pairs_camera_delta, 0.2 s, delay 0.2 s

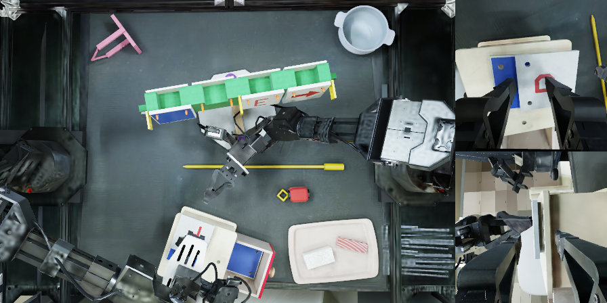R -46 103 738, -71 70 -1, 3 5 100, 33. L -91 214 722, 2 -13 99, 38 -92 -13, 35. Camera 862, -1 -4 -100

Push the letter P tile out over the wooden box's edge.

R: position x=+0 y=+0 z=+0 grip=+1 | L: position x=+6 y=-21 z=-9 rotation rx=-0.5 ry=+1.3 rz=-1.0 grip=-1
